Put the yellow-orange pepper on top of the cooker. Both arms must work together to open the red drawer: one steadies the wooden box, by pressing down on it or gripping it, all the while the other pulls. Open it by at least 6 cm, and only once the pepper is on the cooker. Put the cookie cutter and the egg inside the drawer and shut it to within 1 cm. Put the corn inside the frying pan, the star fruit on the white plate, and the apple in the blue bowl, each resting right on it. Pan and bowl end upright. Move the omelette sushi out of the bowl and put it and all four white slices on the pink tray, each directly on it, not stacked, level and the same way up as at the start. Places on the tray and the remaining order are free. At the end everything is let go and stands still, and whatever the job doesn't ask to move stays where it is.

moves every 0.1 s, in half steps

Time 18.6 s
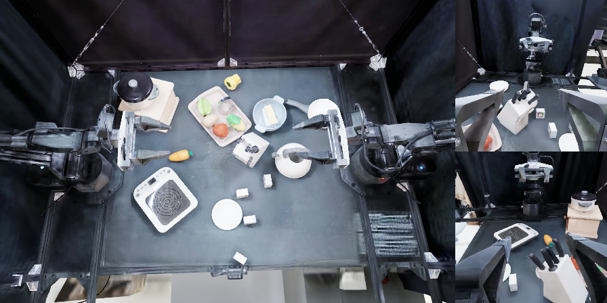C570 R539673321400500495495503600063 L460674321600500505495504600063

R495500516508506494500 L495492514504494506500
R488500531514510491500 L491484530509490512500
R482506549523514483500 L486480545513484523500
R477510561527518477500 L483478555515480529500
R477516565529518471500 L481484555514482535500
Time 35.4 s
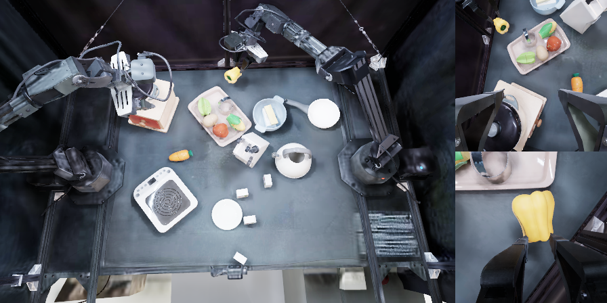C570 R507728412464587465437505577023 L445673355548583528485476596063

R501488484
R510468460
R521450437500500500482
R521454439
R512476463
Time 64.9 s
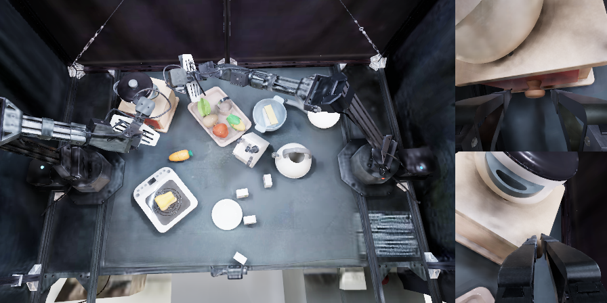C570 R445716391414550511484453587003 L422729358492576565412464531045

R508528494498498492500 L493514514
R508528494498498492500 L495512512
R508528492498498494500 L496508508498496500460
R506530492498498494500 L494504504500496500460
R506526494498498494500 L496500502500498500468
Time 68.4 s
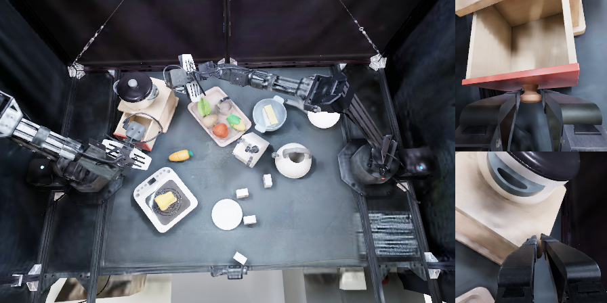C570 R445716391414550511483453586003 L416731338490576564411464529021

R508526496498498494500 L493500486502502500490
R508528494498500492500 L493498486
R508528494498500492500 L493498484
R508532492498498492500 L493498484
R508530494498498494500 L493500484500500498490
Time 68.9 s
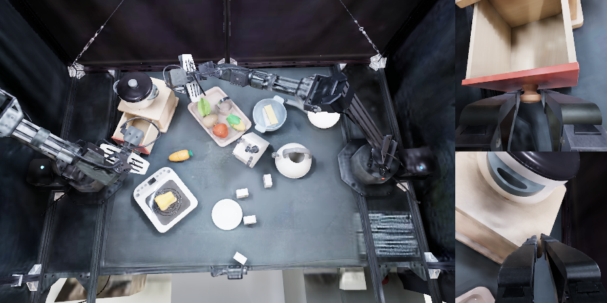C570 R445716391415551511483453587003 L415731334491576565411464530021

R508530494498498494500 L495500488
R508528494498498494500 L496498494
R508528494498498494500 L496498496
R508528496498498494500 L496500496500500500490
R508528496498500494500 L496500496
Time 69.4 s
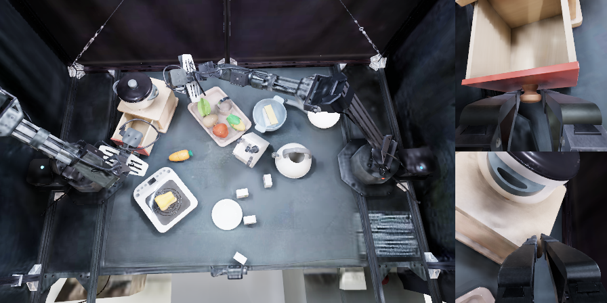C570 R445716390414550510483453587003 L415731333492575565411465530021

R508528496498500494500 L496500496
R508528496498498494500 L496500496
R508528496498498494500 L496500496
R508528496498500494500 L496500498
R508530496498500492500 L496500498
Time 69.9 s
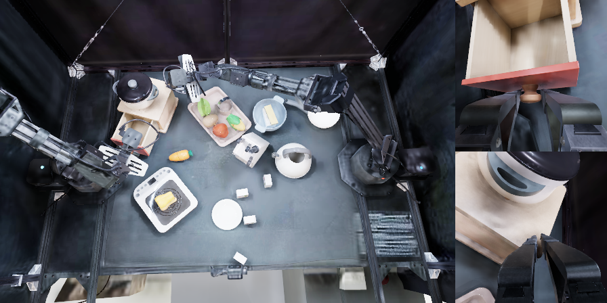C570 R445716390414550510483453587003 L415731333493575565411465530021

R508530496498500492500 L496500498
R508530496498498492500 L496500498
R508530496498498494500 L496500498
R508532496496498494500 L496500498
R508528496498498494500 L496500498
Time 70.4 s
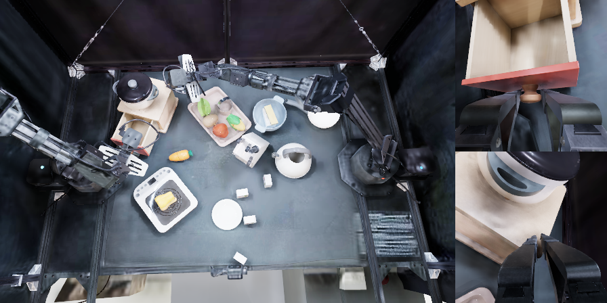C570 R445716390414551510483453587003 L415731333493575565411465530021

R508530496498500494500 L496500498
R508528496498500494500 L496500498
R508528496498498494500
R508528498498498494500
R508528496498498494500
R510530496498500492500
R516500497500500494500 L498500498500500502520
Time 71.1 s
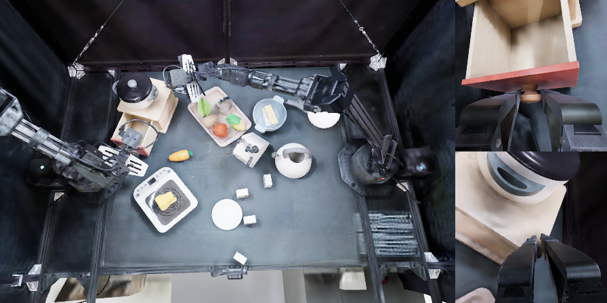C570 R445716390414551510483453587003 L414731333493575565411465530021

R522470499 L498502500500500502520
R524444497500500498500 L500500500500500500517
R520442501
R540422496502502500506 L511472480
R563400489500502498506 L520442459498498498500
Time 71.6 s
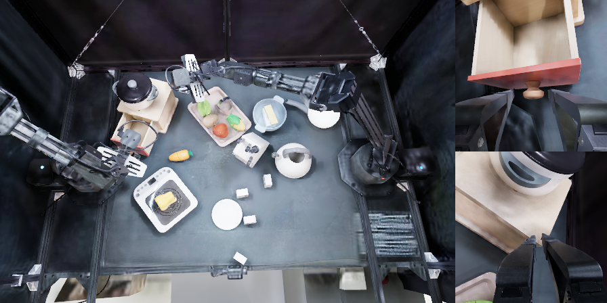C570 R451713388418556509479456587007 L414728331491575565411464529039

R579410482500502492511 L541430474492504498500
R583438478500504490509 L556432503488510497500
R583464474501504486505 L559436525486508495500
R581474474501502486510 L566444539486510493500
R578474470501502486509 L572452545486514491500
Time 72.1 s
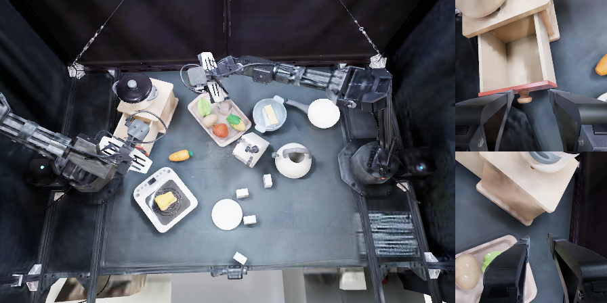C570 R468708383426566509474460588022 L423716332495582558415466541039

R574474469501502488505 L576456552488516489500
R555474475500500492500 L562464541492512490500
R555476475500500492509 L566472543492512490500
R563482471498502490509 L574478550492516490500
R572480465499502488506 L581480558492516490500
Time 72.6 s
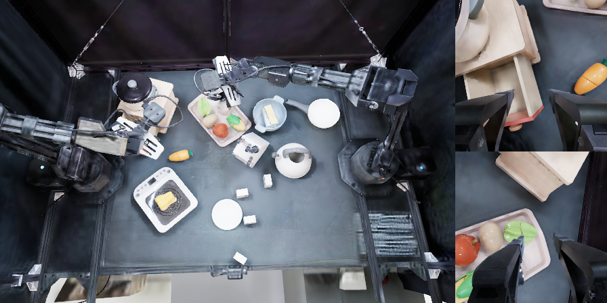C570 R480708378432573509472463589033 L434712340503586551420472552039

R553480472500500492500 L564482545494510492500
R553482472500500490509 L564486545496510490500
R561486471499500488509 L572488549495514488500
R572486467499500486505 L579488560495516486500
R553486472500500490500 L564486549497512486500
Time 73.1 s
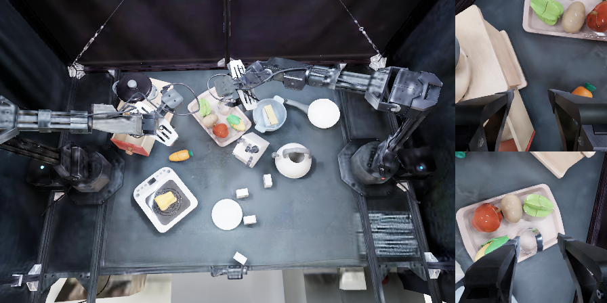C570 R495708373442581508468469589042 L447712350512589544426479563039

R555488475500500490509 L564484549497512486500
R561490471501500488509 L572484553497516486500
R574492467499502486506 L581484564497518484500
R553492474498502490500 L564484551499512484500
R551492476500500490508 L564484551501510484500
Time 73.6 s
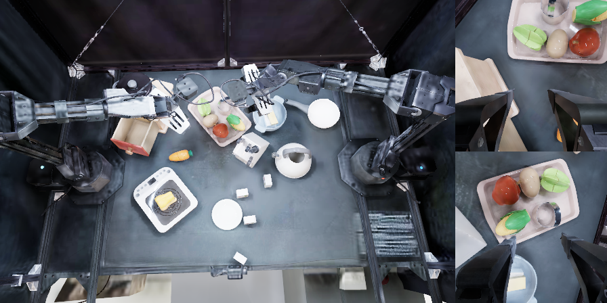C570 R508708368450586508466473590052 L459712358522590537433486573039

R557496477501500486508 L571486555501514484500
R565496473499500484505 L581486566499518480500
R549496478498502490500 L561484555501512482500
R539496484500502492500 L561484555501510482500
R531496485500500494500 L566486553503514482500
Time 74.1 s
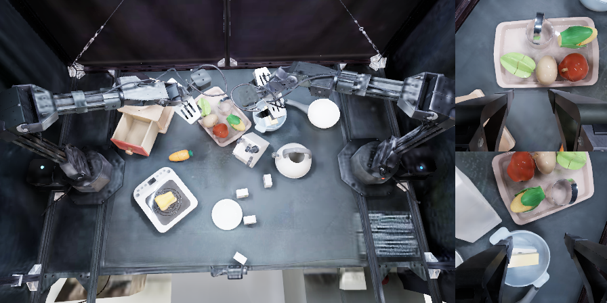C570 R518709365458591508465476591059 L469714365531590531440493580039

R529498485500500494500 L565486557503514482500
R525498487 L556486553503510482500
R514496491 L548484546503508484500
R506496492 L542482542505506484500
R502496494 L536480538505504486500
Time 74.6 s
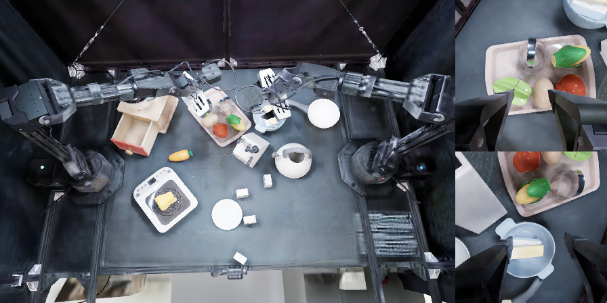C570 R522709364461592508465478591059 L479717372539588526449498586039

R502498494 L532478536505502488500
R502498494 L526478535505502488500
R500496494 L523476531507502488500
R500496494 L517476527506500490500
R500496494 L515472525506498490500
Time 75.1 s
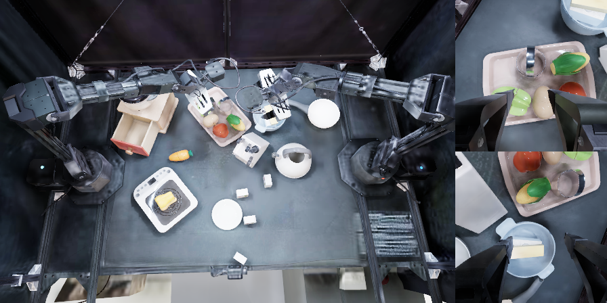C570 R522709364461592508465478591059 L482718374542587524451500587039

R500496496 L511476521506500492500
R500496496 L509480514506500492500
R500498496 L510484510504500494500
R500498496 L508484510504500494500
R500498496 L505484512504500494500
R500498496 L507482512504500494500
R500498496 L507484514504500494500
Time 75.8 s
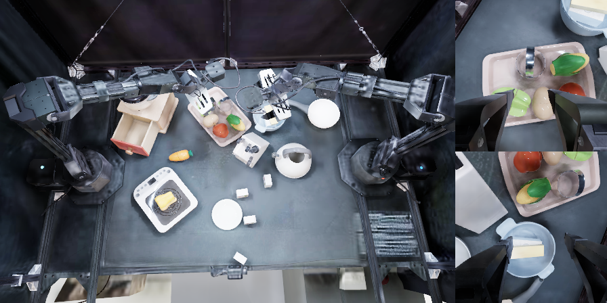C570 R522708364461592508465477591059 L482718374543587524451500587039

L505482514504500494500
L505482514504500494500
L507482514506500494500
L507482512506500494500
L507482512504500494500
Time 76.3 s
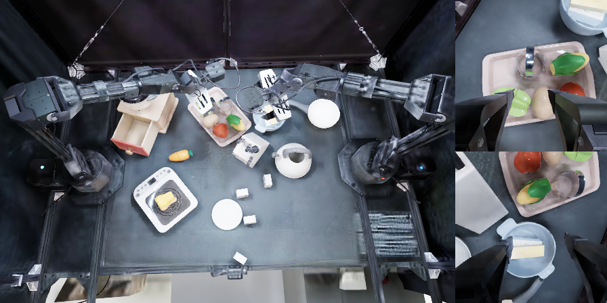C570 R522708363461592508465477591059 L482718374543587524451500587039

L505482514504498494500
L505482514504498494500
L505482514504498494500
L505482514504500494500
L505482514504500494500
L507482512504500494500
L507482512504500494500
L507482514506500494500
L507482514506500494500
L507482514504498494500
L505482514504498494500
L507482514504498494500
L507482514504498494500
L507482514504498494500
L507482514506500494500
L507482514506500494500
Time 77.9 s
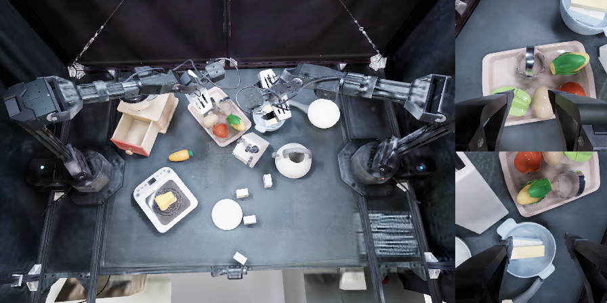C570 R522708363461592508465477591059 L482718374542587524451500587039

L507482514504500494500
L507482514504500494500
L507482514504498494500
L509482514506500494500
L507482514504500494500
L509480514504498492500
L507480514504498492500
L507480514506500492500
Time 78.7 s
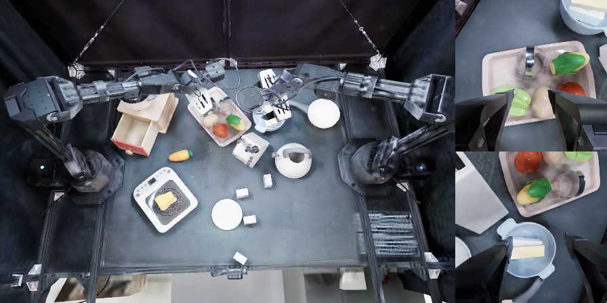C570 R522708363461592508465477591059 L482718374542587524451500587039

L507480514506500494500
L507482514504498494500
L505482512504498494500
L507482514504498494500
L507482514504500494500
L507482514504500494500
L507480514504500492500
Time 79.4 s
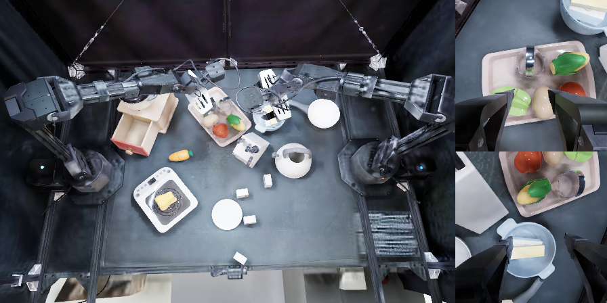C570 R522708363461592508465477591059 L482718374542588524451500587039

L507480514506500494500
L507480514506500494500
L507482514504500494500
L507482514504498494500
L507480514504498492500
L507480514504498494500
L507480514506498494500
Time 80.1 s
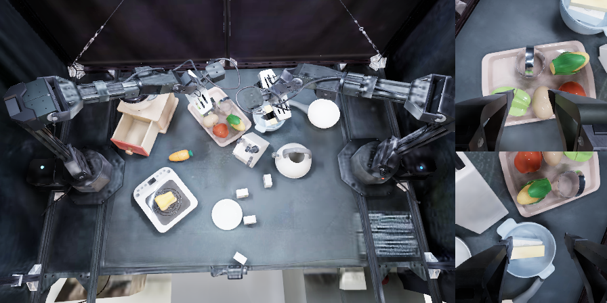C570 R522708363461592508465477591059 L482718374542588524451500587039

L507480514506498494500
L509480514504500492500
L509480512504500492500
L507480514504500492500
L507480514506500494500
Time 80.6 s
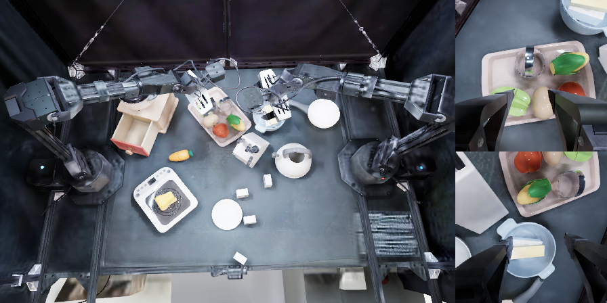C570 R522708363461592508465477591059 L482718374542588524451500587039

L507482514506500494500
L507480514506500494500
L507482514504498494500
L507480514504498492500
L507480514504498492500
L507482514504500494500
L507482514504500494500
L507482514504500494500
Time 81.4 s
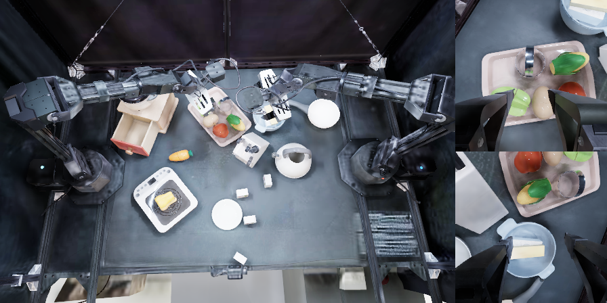C570 R522708363461592508465477591059 L482718374542588524451500587039

L507480514506500494500
L507480514506500494500
L507480514506500494500
L507480514504500492500
L507480514504498492500
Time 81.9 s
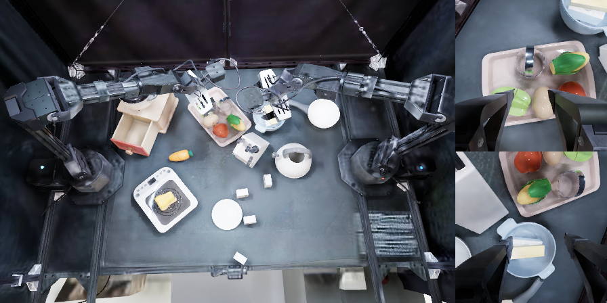C570 R522708363461592508465477591059 L482718374542588524451500587039

L507480514504498492500
L507482514506500494500
L505482514504500494500
L525500529504498494500
L542518544504496494500
L542510544506498492500
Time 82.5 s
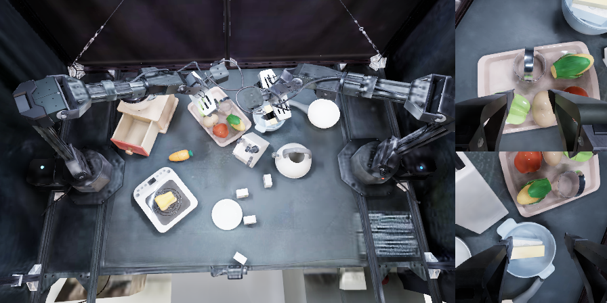C570 R522708363461592508465477591059 L485723375541588523451500587039

L542508546506498492500
L544514550506496490500
L540514546506496490500
L534508540506498490500
L524490533506498490500
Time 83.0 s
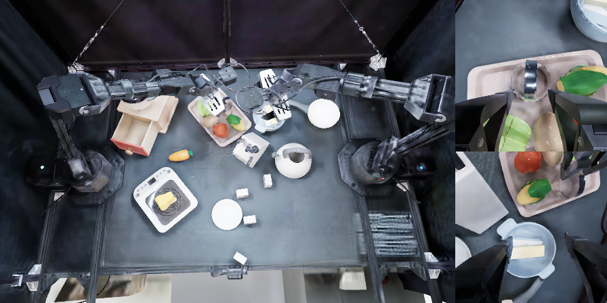C570 R522708363461592508465477591059 L491731379541588523451500587039

L517478529506498490500
L511476521506500492500
L509478514506500494500
L509478514506500494461
L509478512506500492461
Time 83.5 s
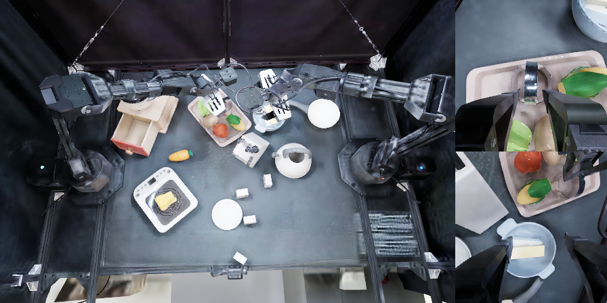C570 R522708363461592508465477591059 L491731379541588523451500587017

L509478514504500492474
L509476514504500492493
L509478514504500494494
L507478516506500494494
L511442519506500490494
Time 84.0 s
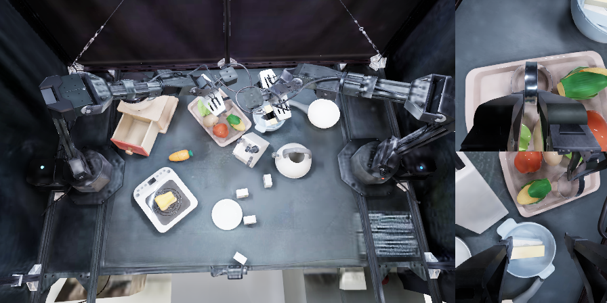C570 R522708363461592508465477591059 L491731379541588523451500587006

L515408521509498488494
L517382521509498488494
L517370521511500486494
L515396521509500486494
L513426519509498486494
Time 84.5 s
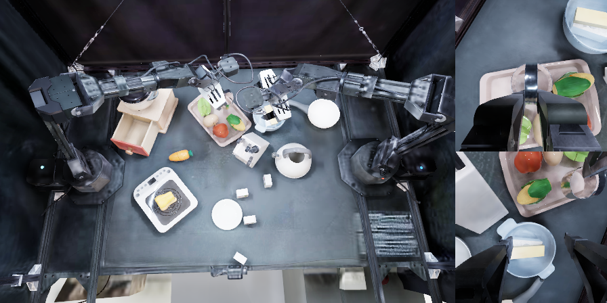C570 R522708363461592508465477591059 L492720379541588523451500587006

L511452515508500490494
L509462512506500490494
L508468510506500492494
L506472508504500492494
L506476506504500494494
L504480506504500494494
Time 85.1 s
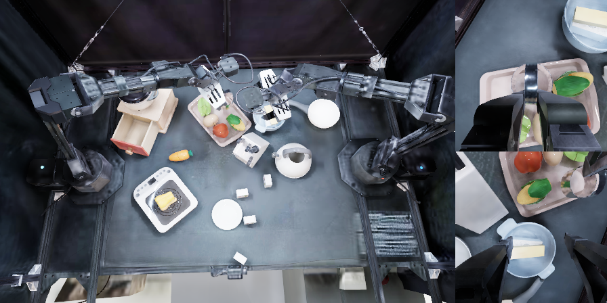C570 R523708363461592508465477591059 L491720379541589523451500587006

L504478506504500494494
L506478508504500494494
L506474510506500492494
L508474510506500492494
L508474510506500492494
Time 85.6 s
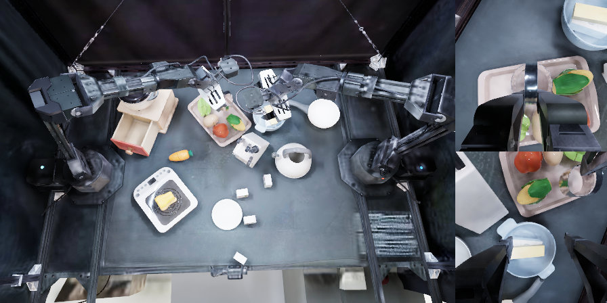C570 R523708363461592508465477591059 L491720378540589522452500588006

L507472512506500492494
L507472512506500492494
L505472514504498492494
L505472514504498492494
L507472512504500492494
L507472512506500492494
L507472514506500492494
L507472514506498492494
L484446503507494488494
L462422492507488486494
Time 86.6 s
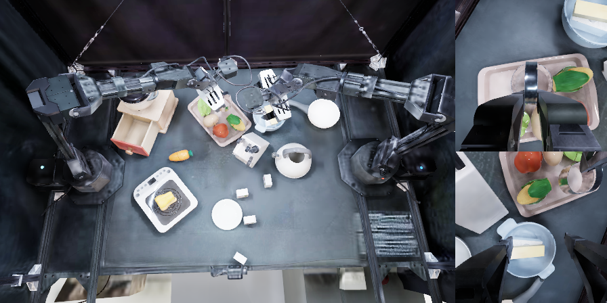C570 R523708363461592508465477591059 L489719377540589523450500587006

L435400485507486486494
L415394482506486490494
L405400477506486492494
L401406477504486494494
L399412477504484494494
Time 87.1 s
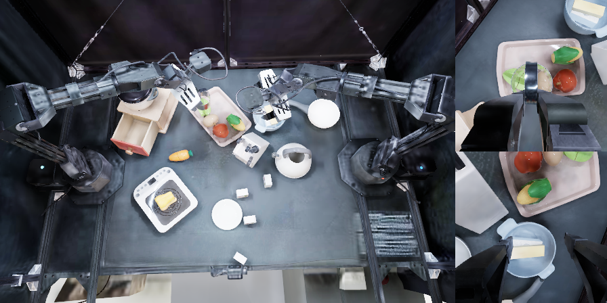C570 R523708363461592508465477591059 L473704370539588526443501582006

L397416475504484494494
L399418475504484494494
L399418475504484496494
L399420473504484498494
L397422473506484498494
